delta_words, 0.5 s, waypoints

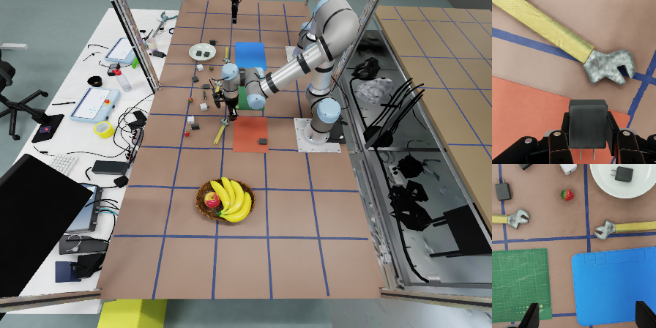R -45 679 1343, -4 100 3, 5 -3 100, 89. L -52 939 825, 0 100 0, -29 0 96, 35. Camera 1019, 3 88 48, 100 -3 0

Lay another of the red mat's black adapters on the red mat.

L right 165 down 35 cw 18 close 13
